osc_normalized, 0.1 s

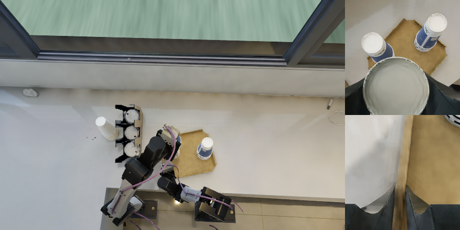R 220 78 26, 81 34 -48, 35 -93 -8, 13. L 265 31 421, 69 -48 -54, -56 -83 3, 55. Camera 0 -1 1362, 39 3 -92, 4 -100 -2

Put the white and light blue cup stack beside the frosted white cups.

[0.000, 0.000, 0.000, 0.000, 0.000, 0.000, 1.00, -0.046, 0.134, -0.018, 0.016, 0.016, 0.093, 0.67]
